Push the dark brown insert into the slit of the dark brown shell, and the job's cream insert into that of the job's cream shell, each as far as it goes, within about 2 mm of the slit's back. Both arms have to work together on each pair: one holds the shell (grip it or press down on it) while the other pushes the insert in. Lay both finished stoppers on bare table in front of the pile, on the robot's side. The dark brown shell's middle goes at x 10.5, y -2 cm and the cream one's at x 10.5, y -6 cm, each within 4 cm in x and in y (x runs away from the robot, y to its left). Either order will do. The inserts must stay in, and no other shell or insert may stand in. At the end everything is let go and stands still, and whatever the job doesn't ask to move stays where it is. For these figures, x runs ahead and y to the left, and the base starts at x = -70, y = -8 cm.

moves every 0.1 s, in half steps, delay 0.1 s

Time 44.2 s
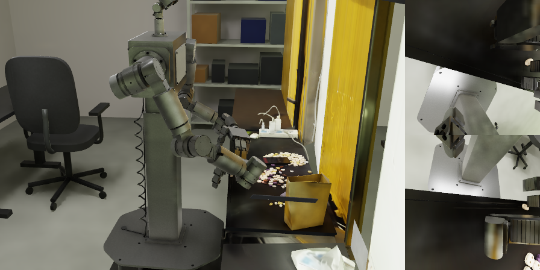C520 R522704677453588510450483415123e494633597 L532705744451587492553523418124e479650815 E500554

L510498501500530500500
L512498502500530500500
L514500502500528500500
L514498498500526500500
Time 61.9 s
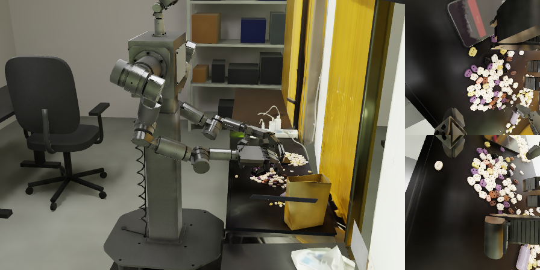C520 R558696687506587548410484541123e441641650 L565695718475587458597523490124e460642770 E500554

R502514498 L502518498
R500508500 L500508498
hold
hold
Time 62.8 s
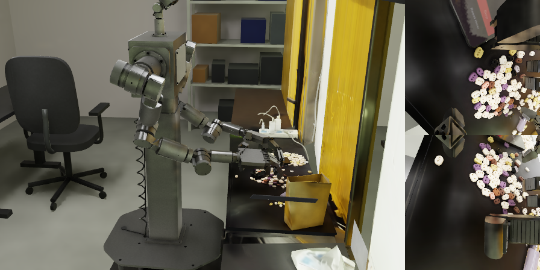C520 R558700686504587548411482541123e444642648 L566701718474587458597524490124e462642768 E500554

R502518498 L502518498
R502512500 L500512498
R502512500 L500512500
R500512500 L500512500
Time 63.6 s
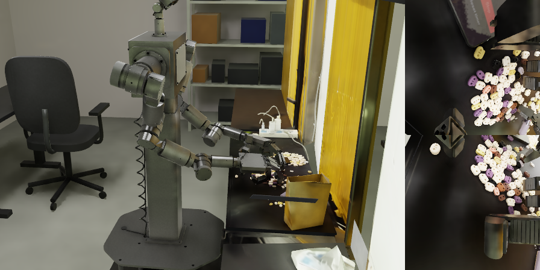C520 R559704686505587549410482541123e447642647 L567704717475587457597523490124e466642767 E500554

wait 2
R498500496498498502500
R497500494
R493504489500490500500 L502502500500506500500
R490502483500484500500 L504504498500510500500
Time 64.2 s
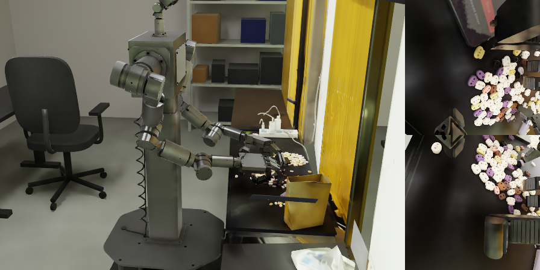C520 R559704685503587549410482539124e446643645 L567704717475587457597523489124e466642768 E500554

R487506473498482500500 L508502503500512500500
R486508469498480500500 L513502506500514500500
R490504469498480500500 L516502516502518498500
R492504469498480500500 L517500520502518498500
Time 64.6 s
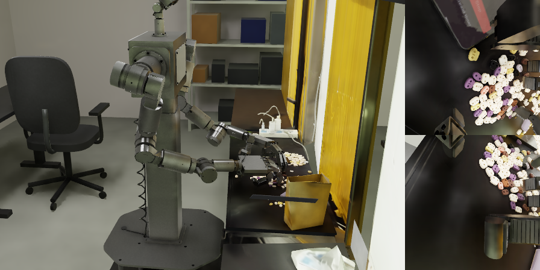C520 R556704680497587549405482526124e446650629 L569704717470586459595523480124e471645774 E500554

R494504468498478500500 L517502524502516500500
R496504464498478500500 L515502524502516500500
R498504464498480498500e528500420 L513502525502514498500
R498502470498482498500e528496434 L511502521502512498500
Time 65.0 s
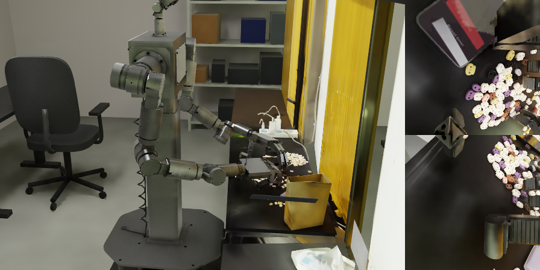C520 R555704674489587549402481511124e451653610 L571704721466586463592523469125e478648783 E500554

R499504478494488499500 L508500513500506500500
R499502488498494500500 L505500507500502500500
R499502494
hold
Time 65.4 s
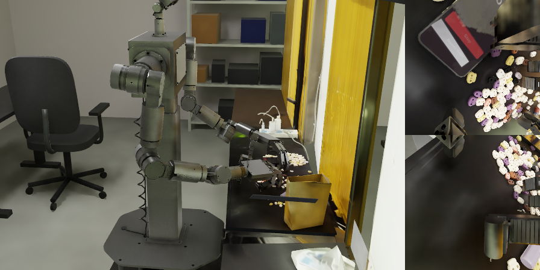C520 R555704670486587547402482504124e454652601 L573704724464586464591523465125e482648786 E500554

hold
hold
L500500504
R498500498500498500500 L500500504
R491502493500492500500 L503502510500502500500
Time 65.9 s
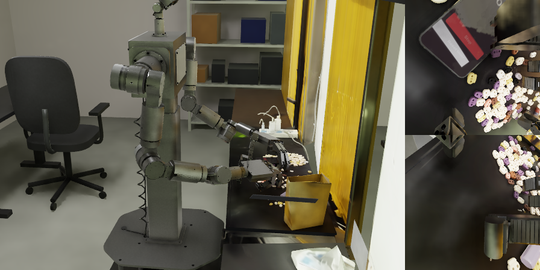C520 R555704670486587547402482504124e455652600 L573704724464586464591523465125e482648787 E500554

R486502488500490500500 L506504517500504500500
R484502484500488500500 L507502523
R482500484500486500500 L507500523
R480500484498486500500e506492465 L504502520500496500500
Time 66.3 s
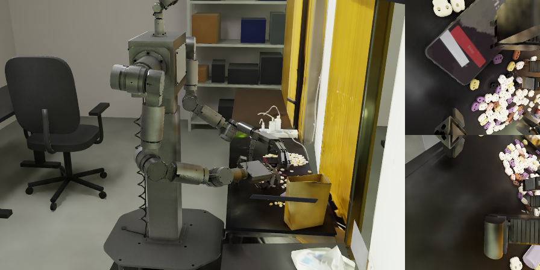C520 R552704668482587546402482497124e456651593 L574704728464586465590523463125e483649789 E500554

R480500484498486500500e502492471 L502502518500490500500
R478502487498488496500 L502500514500488500500
R476502489500490498500 L501502512500488500500
R473500493500490500500 L499502510500490500500
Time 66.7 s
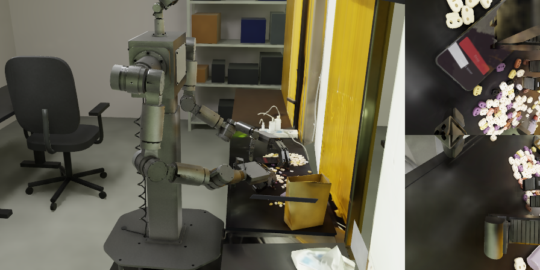C520 R547704665479587544402482487124e456649587 L575704732467586462593523470125e480649789 E500554

R471500494500490500500 L499500510500492500500
R468500500500492500500 L495500509
R468500506500494500500 L491502509500496500500
R473500509500492500500 L489502509500494500500
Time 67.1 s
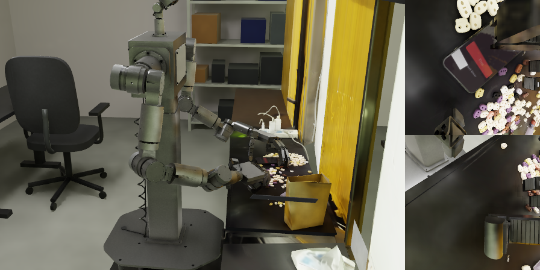C520 R542704665476588542403483482124e455648583 L574705733469587461594523474125e477650788 E500554

R477500509500492500500 L487500508
R485500506 L489500505
R492500503500496500500 L492502503500498500500
R496498502
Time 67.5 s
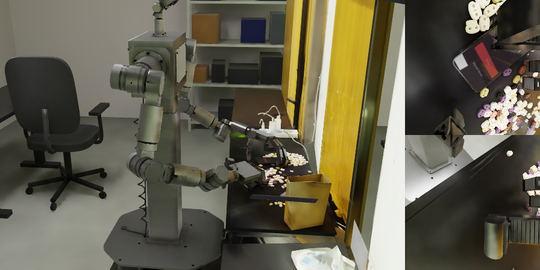C520 R538704666475588541404483478124e454648582 L572705735470587460595522477125e474650788 E500554

hold
hold
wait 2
R498500500 L498500502
R496500502
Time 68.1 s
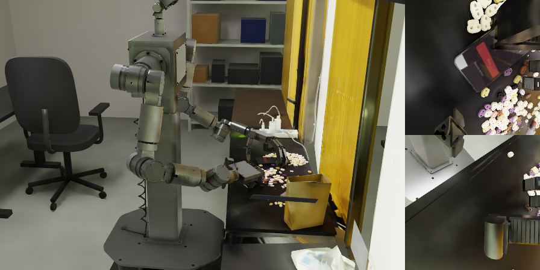C520 R538704666475588541404483477124e454648582 L572705735470587460595522477125e473650787 E500554

R491500507 L495502507
R487500512500502500500 L491502509
R482500514 L485502510500496500500
R478502517 L483500508500492500500
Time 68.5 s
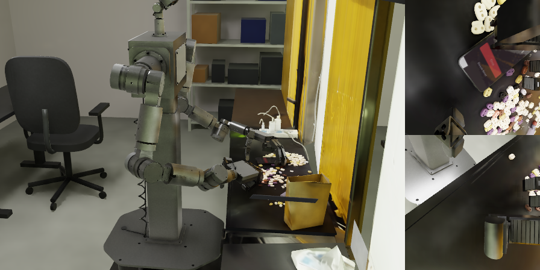C520 R535704668475588541404483478124e452648582 L570705737470587460595522478125e470650787 E500554

R476500519 L482500504500492502500
R474500521500498502500 L484502502500492502500
R475502523 L486502498500494500500
R477500525 L485500496500494500500
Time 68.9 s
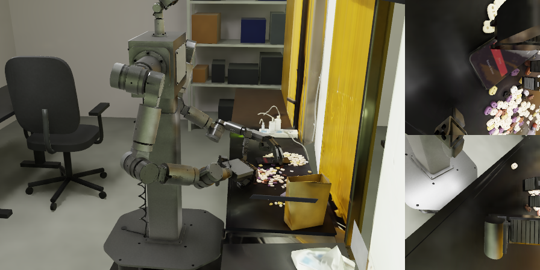C520 R531704672474588541404482477124e449649584 L567705737472587459596523483125e466650785 E500554

R479500523500502500500 L485500494
R481502523 L485502494500496500500
R486502516 L491500495
R493500507 L496500499
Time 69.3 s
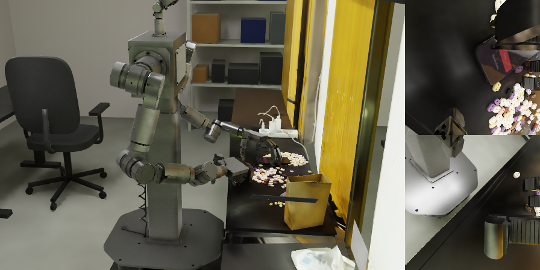C520 R527704677475588541404482478124e446651587 L565705736474587459596522486125e462649783 E500554

hold
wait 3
R498502502 L498500498
R498500502 L496500499
R493500509 L491498495
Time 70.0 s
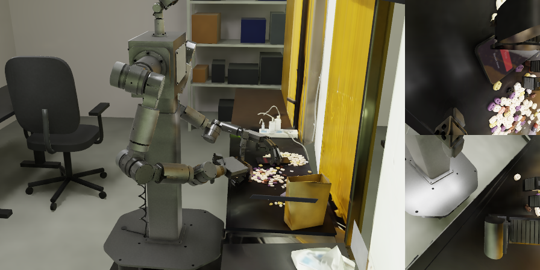C520 R526704678475588541404482478124e444651588 L564705736474587459597522486125e461648782 E500554

R488500516500502500500 L487498492
R485502522 L482500486500498500500
R485500526 L480502482
R489500524500494500500 L478500483498498502500
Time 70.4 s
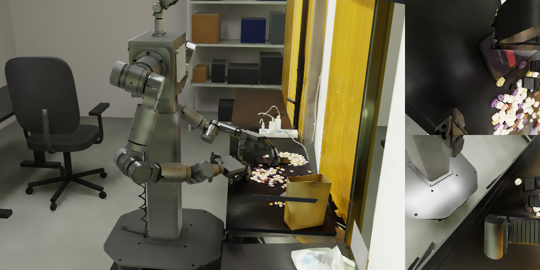C520 R524704681475588541404483479124e443651590 L561705734474587459597522487125e459647780 E500554

R493500521500488500500 L478500487
R496502517500484500500 L477502495
R498500514500484500500 L478500503500504500500
R500500512500484500500 L477500509500508500500
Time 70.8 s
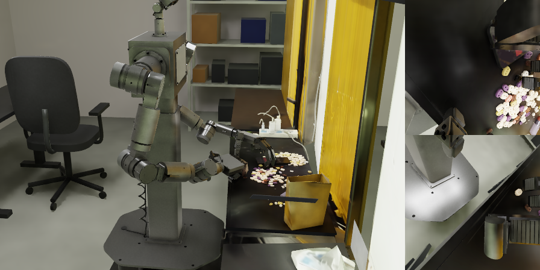C520 R522704685471588539406482470124e449651589 L557705731474587458596523487125e455646779 E500554

R500500512500482500500 L476502515500510500500
R499500510500482498500 L476502515500506500500
R499500508500482498500 L475500511
R499500506500482500500 L476500503
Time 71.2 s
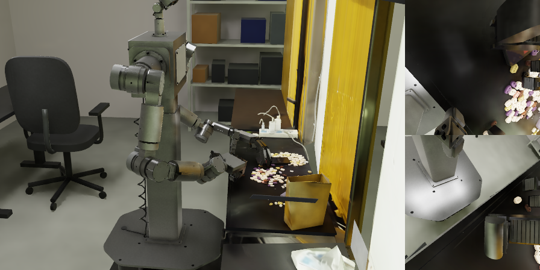C520 R521704688466587535411482459124e458649586 L552705734471586459596523482125e452647783 E500554

R499500504498484500500 L479502497500496500500
R498500502498490498500 L487500496
L493500495
hold
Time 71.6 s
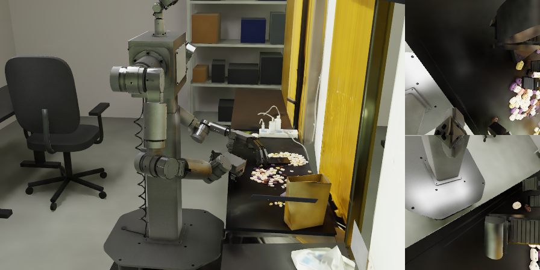C520 R521704689464588531415482451124e466647585 L548705734472587459596523484125e449646782 E500554

hold
hold
hold
R500500500500498500500 L498500500
R498500500500496500500 L496500499
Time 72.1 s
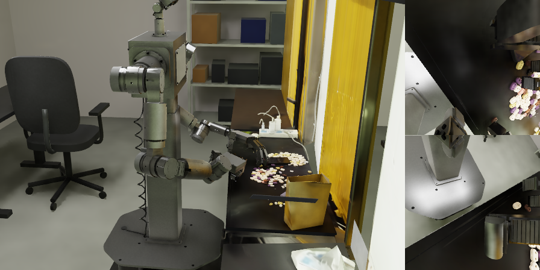C520 R521704689464588531415482450124e466646585 L548705734473587459596523484125e448645781 E500554

R498500498500492500500 L489500495500498500500
R499502496500490500500 L483500492500496500500
R499502496500486500500 L478500489
R499500496500484500500 L478500487500496500500
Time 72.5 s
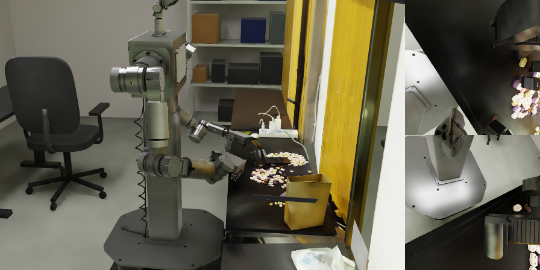C520 R521704688462588529418482445124e470645585 L546705733473587459596523485125e446644780 E500554

R501500494500484500500 L481500490
R501500492500482500500 L481500494
R501500494500480500500 L482500500500502500500
R503500494500482500500e526492517 L483500506
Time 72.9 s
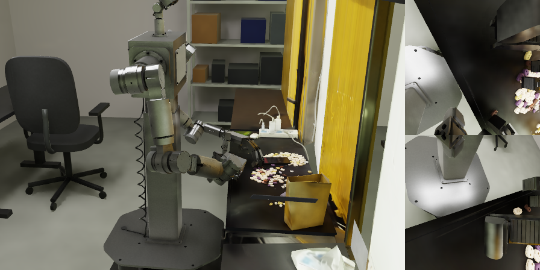C520 R521704687458588524427483434124e478642586 L541705731474587458596523486125e442642778 E500554

R507500493500482500500e525494523 L482500516500508500500
R507502491500480498500 L481500523500514500500
R507500491500480498500 L484502530502522500500
R507500491498480500500 L486502534500526500500
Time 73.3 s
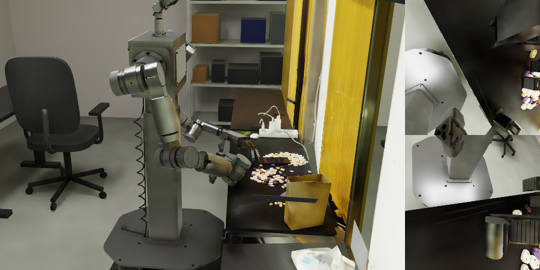C520 R522704686456588519435483426124e483639590 L538705734470587460595523479125e442644784 E500554

R507500493498480500500 L492500533502526498500
R509500495500482500500 L494500531502526498500
R508498497500490500500 L497502521502518498500
R502498500500494500500 L500500512502510500500
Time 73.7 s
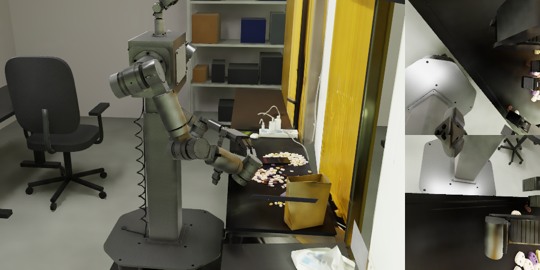C520 R523704685454588513445483418124e492635597 L536705741463587466589523461125e446649798 E500554

L499500504
hold
hold
hold
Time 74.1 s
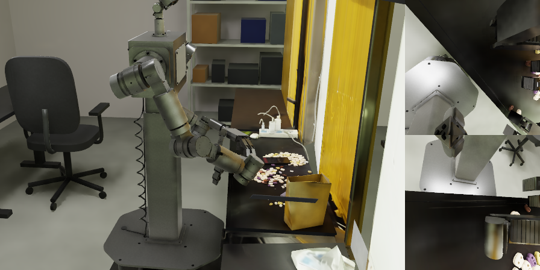C520 R523704685454588512446483418124e493634599 L536705741462587467588523460125e448650801 E500554

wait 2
R502498502 L502500498
R502496504 L506500497
R502482504 L507496495
R502468504 L507494495
R494468503500508500500 L504486498
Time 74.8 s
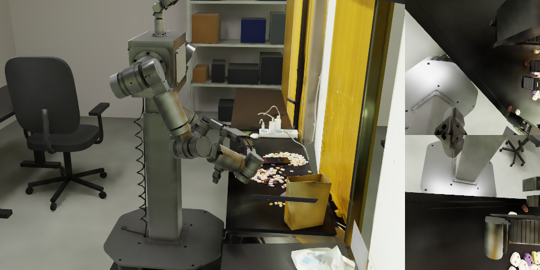C520 R524702685453588512446482417124e492635596 L537705740462587467588524460124e448650801 E500554

R487474506500516500500 L502478498
R468482520502544500500e392550425 L500472498
R452484536504568499500e335572438 L500470498
R443490547502582500500 L500462498
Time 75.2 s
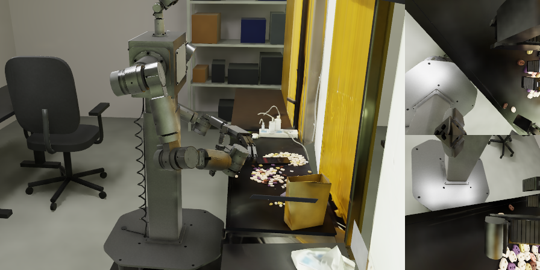C520 R519696690460588526424485437124e470643589 L537700741462587468589524460123e447649802 E500554

R449492561502588502500 L500456498
R461492559506574503500 L500472498
R476494549506562503500 L500488500
R490504530500534504500 L500506500
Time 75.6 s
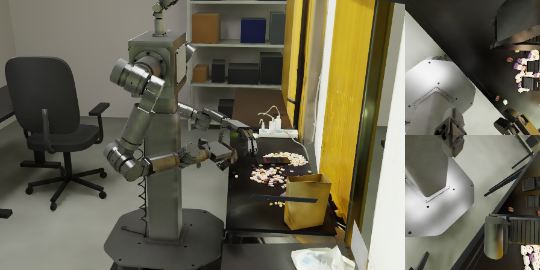C520 R511695700479588543403486481124e432653602 L537694740462587468589524460123e445649803 E500554

R493514511499510508500 L500522500
R502516500 L500522498
R502512500498498502500 L500514498
R500506500e511504491 L500506500
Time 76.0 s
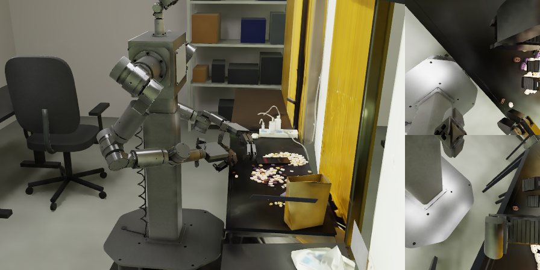C520 R510698703480587544402482491124e420650616 L536698740461587469588525460123e446649803 E500554

hold
hold
hold
hold
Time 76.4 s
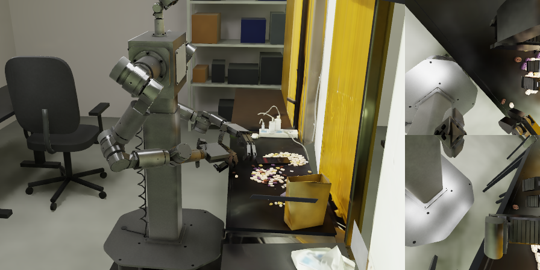C520 R511698703480588544402482490124e421651616 L536698740461587468588525459123e446649802 E500554

R500504502 L502504498
R502510504 L505508495
R502518504 L505516493
R501522504 L505522495
R500518502 L504518498
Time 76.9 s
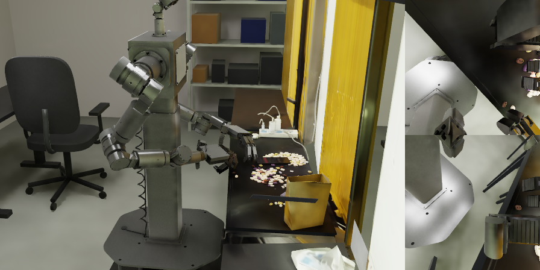C520 R511701703480588544402482490124e421650619 L537702739461587469588525460123e448650801 E500554

R500514502 L502512498
R500512502 L500512498
R500510500 L500512500
R500508500 L500508500
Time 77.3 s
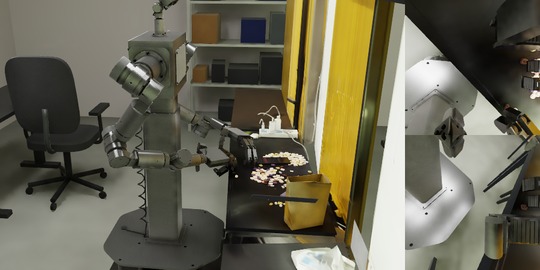C520 R511704704480587544402482490124e421650621 L538704739462587468588524459123e449650800 E500554

R500506500 L500506500
hold
hold
hold
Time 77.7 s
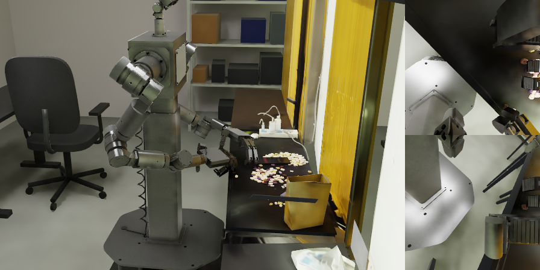C520 R511704704480587544402483490124e421650621 L538704738462587467588523459123e450650800 E500554

hold
L498502502
R500500498498496500500 L499500504
R501500492498488500500e533518447 L495502509500506500500
R500502486500482500500 L492504513500512500500
R504504481500476500500 L490502519500516498500
R506502481498474500500 L491502521500518500500
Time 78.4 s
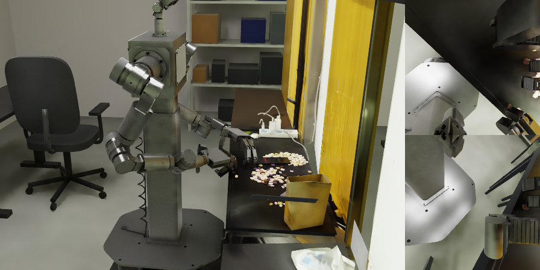C520 R511704702475587542404482480124e428652612 L537704740461587470586523454125e452651803 E500554

R507504479498474500500 L491502523500520500500
R507504479498474500500 L493500525500524498500
R510502481498474498500 L495500525500526500500
R510502481498474498500 L497500525502526500500
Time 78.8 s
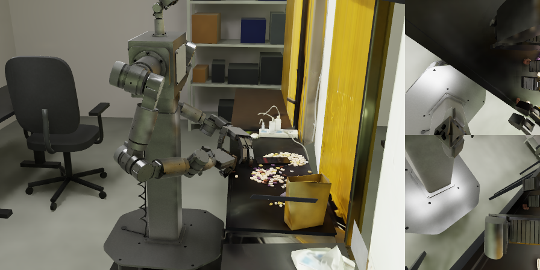C520 R513704699468587537409482463124e445653597 L535705745457587476578522441125e460652811 E500554

R512502482498474500500 L497500523502526500500
R514502484498474500500 L499500522500528500500
R516502484498474500500 L501500520500528500500
R516502484500472500500 L501500520500528500500
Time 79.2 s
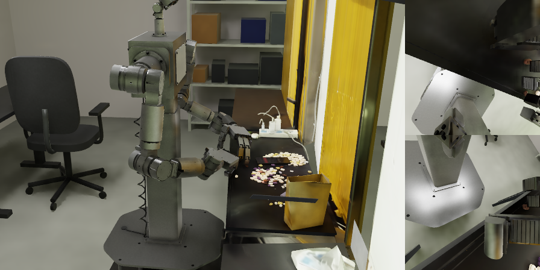C520 R515704696461587529419482444124e463649591 L535705750453587487563523425125e474651818 E500554

R516502484500472500500 L505498520500528500500
R518502486498474500500 L507500519500530500500
R521500487498474498500 L510500517500530500500
R521500487498474498500e557478533 L512498515500530500500
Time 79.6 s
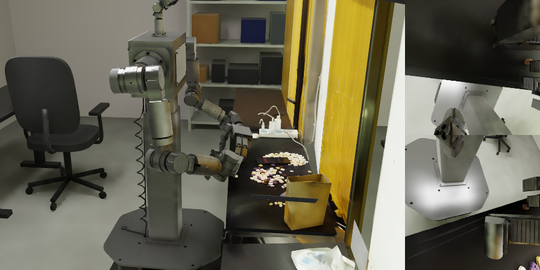C520 R518704694457587522430483431124e475645593 L536705754451587496548522415125e488648820 E500554

R519500489498476500500e556476541 L512498513500530500500
R519502491500478500500 L513496510500528500500
R513500494500486500500 L509496505500518502500
R508498499498492500500 L504496501500508502500
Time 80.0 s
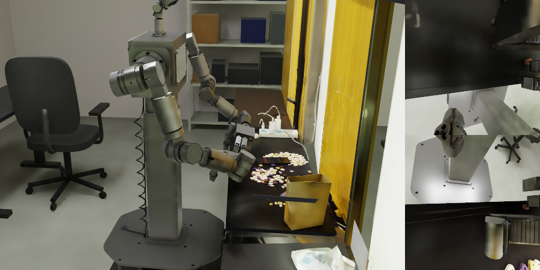C520 R522704692454587514443483420124e486640601 L538704756451587506529523407124e506641817 E500554

R505502495
R503502494
R501502496
R501502496
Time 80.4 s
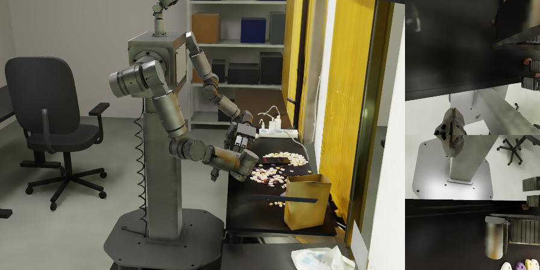C520 R522704692453588513445483419124e488638603 L538704757451587507528523407124e510639815 E500554

R503502496
R503502496
hold
R502498498 L500498498
R502496500 L501494496
R500488500 L500482498
R500482500 L500470498
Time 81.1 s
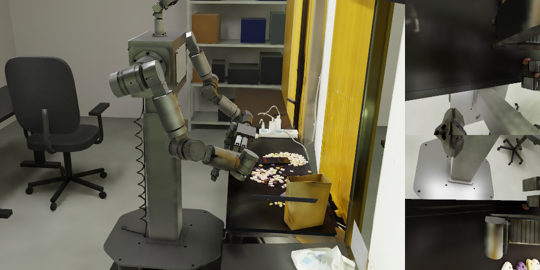C520 R522703692454588512445482419124e488638601 L538703756451587507527523407123e507640817 E500554

R502478498 L500474500501494494500
R500476498 L502476498501488490500
R496470501501500490500 L498478496501472480500
R490468501501500480500 L497478492504460471500
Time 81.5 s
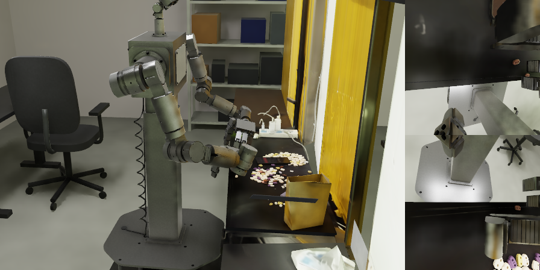C520 R522697692457589513444484419124e486639596 L539697755458591503540521411123e493645822 E500554

R482482502503500473500 L496486488508456469500
R478498503502500467500 L500492482510456470500
R482514502503500475500 L498500482511460474500
R488524502502500484500e461524511 L494504483509464479500
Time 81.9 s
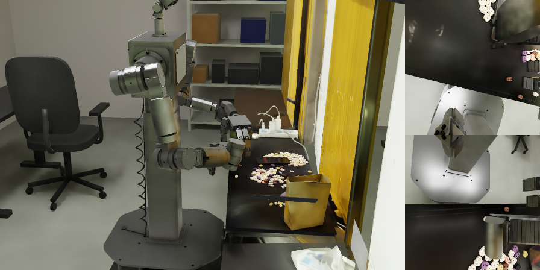C520 R519695693474595514442496418124e480642590 L539695753477597500566516426123e469650825 E500554

R494526501501500492500e474518519 L495516491505480489500
R496526502 L496528497500494498500
R500518502 L500522498
R500512500 L500514498
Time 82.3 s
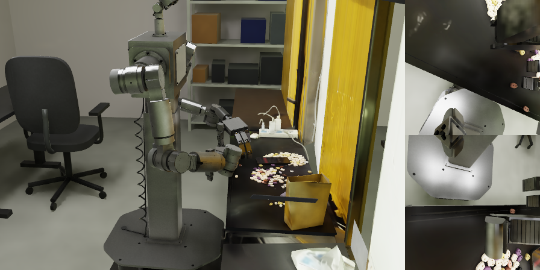C520 R518701693479597514442500418124e475645593 L538700752484599501576513436123e457651820 E500554

R500506500 L500506498
hold
hold
hold
